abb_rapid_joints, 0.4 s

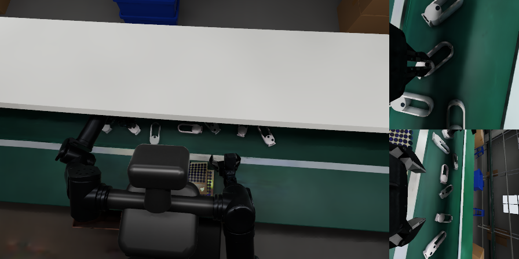R joints 58 -8 -2 -143 -5 29 3, 249 -216 157, 80 14 -58, 15 -99 -3, 107. L joints -27 36 -30 -67 104 68 59, 402 299 37, 1 1 -100, 17 -99 0, 12. Camera 4 -113 1311, 30 4 -95, 7 -100 -2
T_ROB_R: MoveAbsJ [58.2,-8.4,-1.9,-143.5,-5.2,29.0,3.4], vmax, fine, tool0;
T_ROB_R: g_MoveTo 106.6;
T_ROB_L: MoveAbsJ [-27.0,35.6,-30.3,-66.9,104.0,68.5,59.2], vmax, fine, tool0;
T_ROB_L: g_MoveTo 11.9;

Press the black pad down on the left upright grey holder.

T_ROB_L: MoveAbsJ [-26.9,35.7,-30.6,-66.8,103.3,68.2,58.2], vmax, fine, tool0;
T_ROB_L: g_MoveTo 7.4;
